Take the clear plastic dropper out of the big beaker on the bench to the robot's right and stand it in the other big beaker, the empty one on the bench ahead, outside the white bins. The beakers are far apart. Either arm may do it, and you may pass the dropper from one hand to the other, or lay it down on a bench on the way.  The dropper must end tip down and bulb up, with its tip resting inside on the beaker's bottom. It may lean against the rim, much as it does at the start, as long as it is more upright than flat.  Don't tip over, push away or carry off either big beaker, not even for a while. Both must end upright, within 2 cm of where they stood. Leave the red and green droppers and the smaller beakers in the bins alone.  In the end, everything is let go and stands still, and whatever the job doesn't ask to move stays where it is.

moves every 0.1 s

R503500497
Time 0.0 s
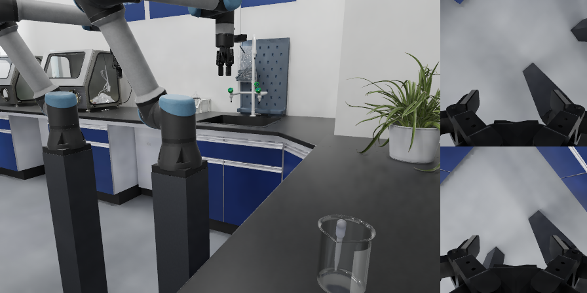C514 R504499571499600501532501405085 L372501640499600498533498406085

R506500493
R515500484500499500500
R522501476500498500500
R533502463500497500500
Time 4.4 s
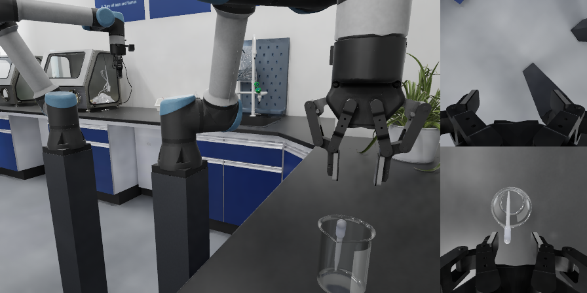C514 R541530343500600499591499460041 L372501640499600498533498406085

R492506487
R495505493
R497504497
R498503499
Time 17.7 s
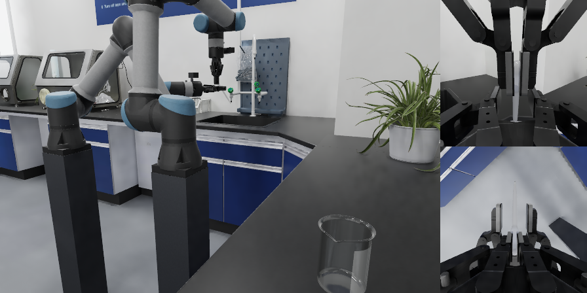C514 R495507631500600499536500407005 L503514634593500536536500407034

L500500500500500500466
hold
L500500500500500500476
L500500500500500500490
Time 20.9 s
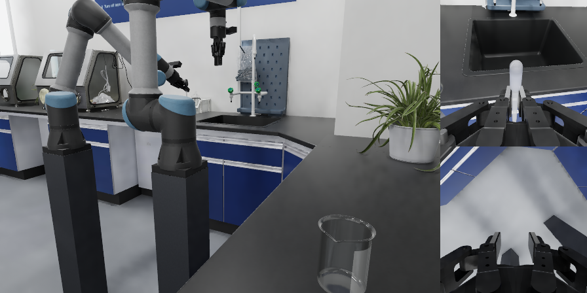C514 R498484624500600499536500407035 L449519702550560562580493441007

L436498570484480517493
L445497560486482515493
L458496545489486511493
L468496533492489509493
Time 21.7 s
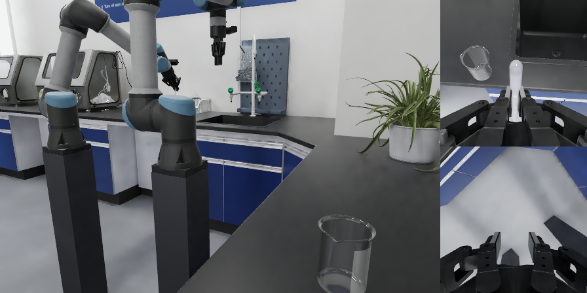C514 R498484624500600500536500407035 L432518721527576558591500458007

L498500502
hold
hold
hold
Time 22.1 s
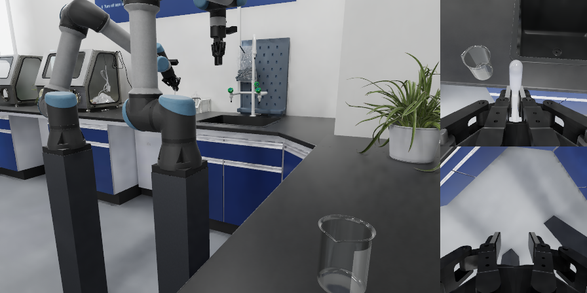C514 R498484624500600500536500407035 L432518722526577558591500458007

hold
L500499505
L499499509
L498499523501500499493
L496500535
L494500552502500499493
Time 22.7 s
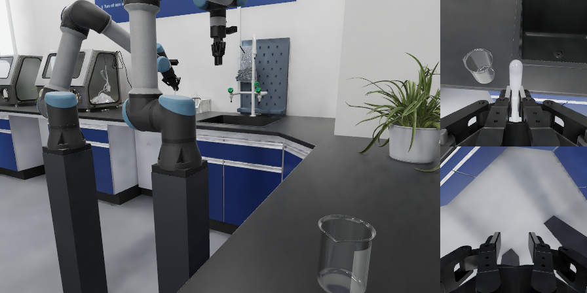C514 R498484624500600500536500407035 L431518726527577558591500459007

L493500564
L492500574502500499493
L491501579
L490502582502500499493
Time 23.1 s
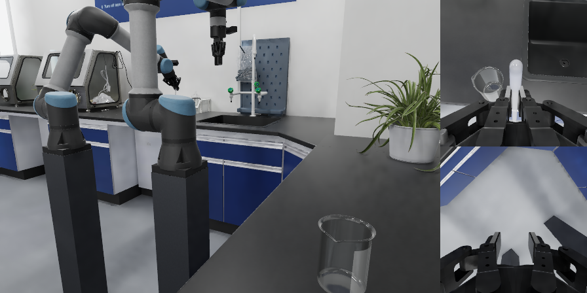C514 R498484624500600500536500407035 L430518743527576559591500459007

L490504583
L489510582
L489516581
L490535562
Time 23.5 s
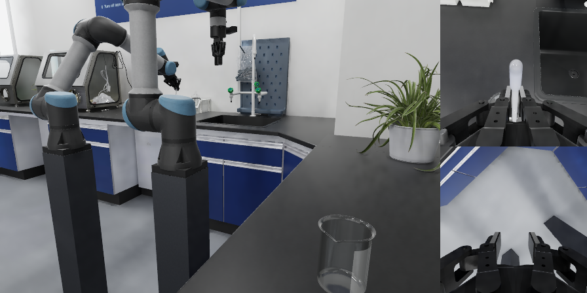C514 R498484624500600500536500407035 L428520763528575560591500459007

L490551543
L492566522
L493574507
L494573499
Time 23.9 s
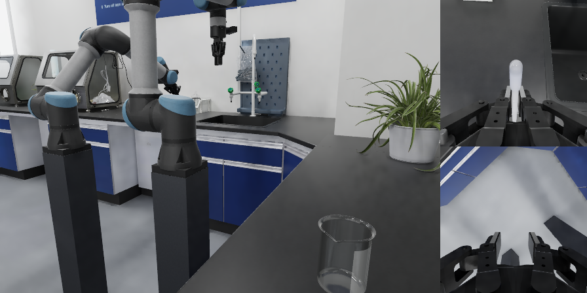C514 R498484624500600500536500407035 L426534771528575560591500459007

L495569494
L496557493
L497546494
L497535495
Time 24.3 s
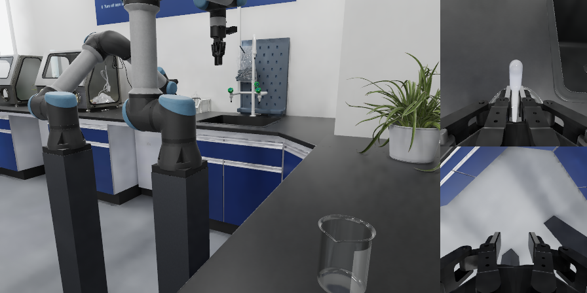C514 R498484624500600500536500407035 L425548770528575561591500459007

L498527495
L499519496
L499513497
L500508498
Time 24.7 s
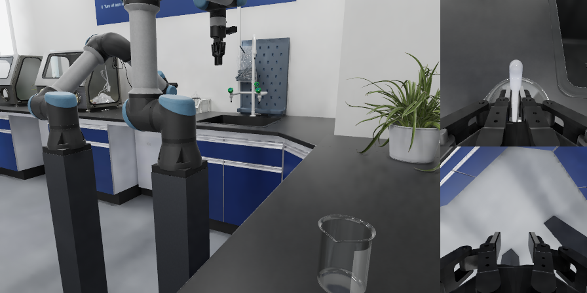C514 R498484624500600500536500407035 L424552769528575561591500459007

L500505498
L500503498
L500502499
hold
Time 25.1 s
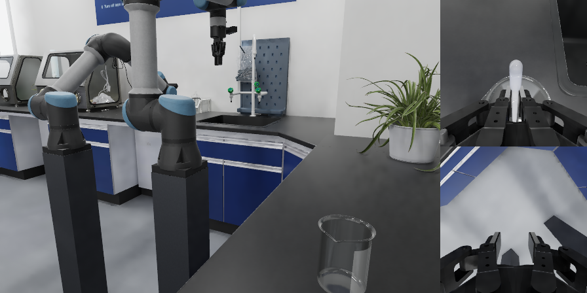C514 R498484624500600500536500407035 L424554769528575560591500459007

hold
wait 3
L501500499501501500514
L501500499501501500510
L500499499500501500510
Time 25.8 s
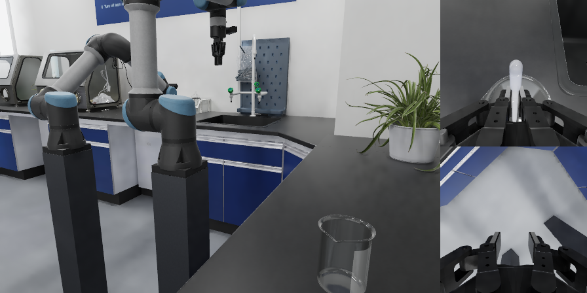C514 R498484624500600500536500407035 L424554769528575561591500458010

L500500499500500500510
L500496497500500500505
L499492496
L496481489
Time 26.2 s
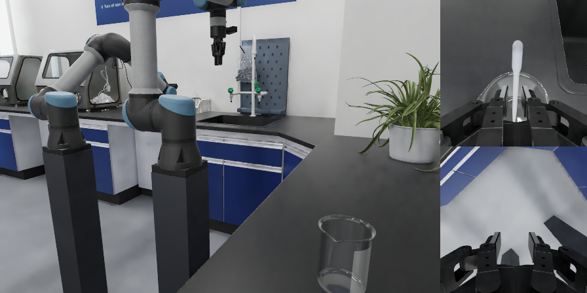C514 R498484624500600500536500407035 L424554768528575560591500458017

L493470483
L487459471
L482451460
L477451448500500500518
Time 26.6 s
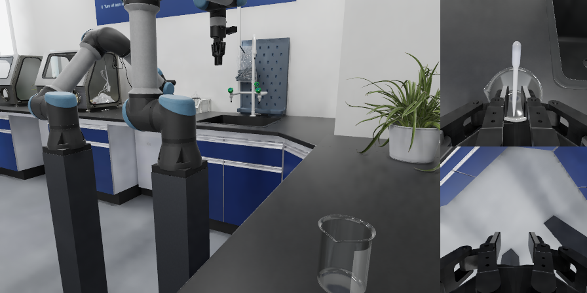C514 R498484624500600500536500407035 L421547762528575560591500458017

L474452440500500500518
L474460441501500500536
L475467444501500499536
L480475455501500499529
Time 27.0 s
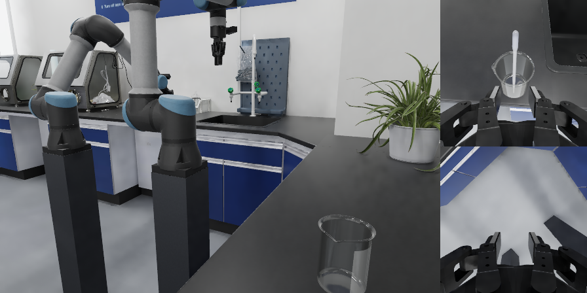C514 R498484624500600500536500407035 L415538748528575560591500458039

L485481465501500499520
L490486477501499499511
L494490486
L497492493
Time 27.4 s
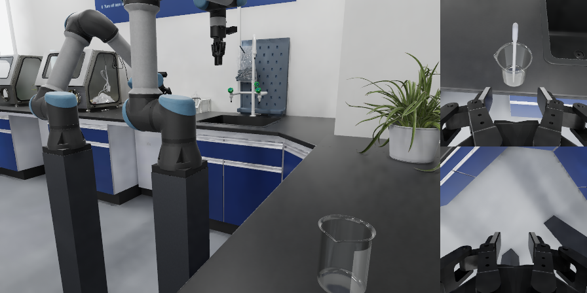C514 R498484624500600500536500407035 L412535742528575560591500458055

L499494497
L500494499
L500494499
L500494500
L500494500
L500494500
L500494500
L500494500
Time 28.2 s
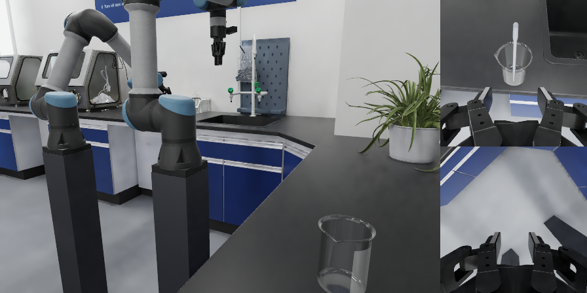C514 R498484624500600500536500407035 L411535741528575560591500458055

L500495500
L501496500
L501498500
hold
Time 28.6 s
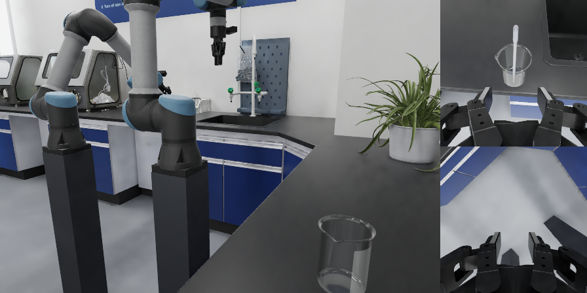C514 R498484624500600500536500407035 L412534741528574561591500459055

hold
hold
hold
hold
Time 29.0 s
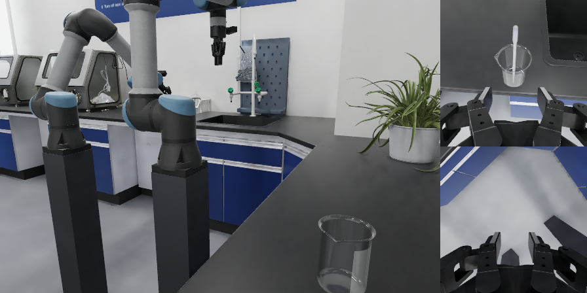C514 R498484624500600500536500407035 L412533741528574561591500459055

hold
hold
hold
hold
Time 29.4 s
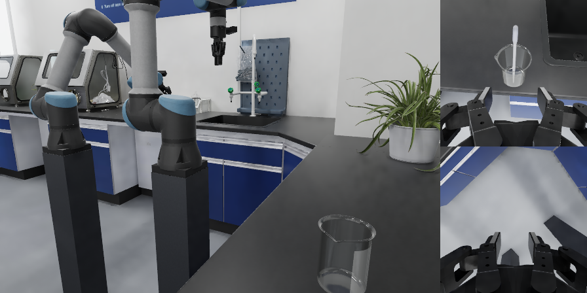C514 R498484624500600500536500407035 L412533741528574561591500459055

hold
hold
hold
hold
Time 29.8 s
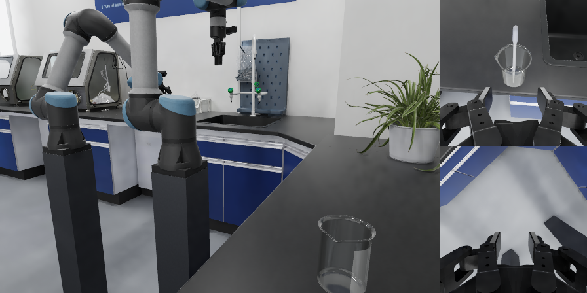C514 R498484624500600500536500407035 L412533741528574561591500459055

done
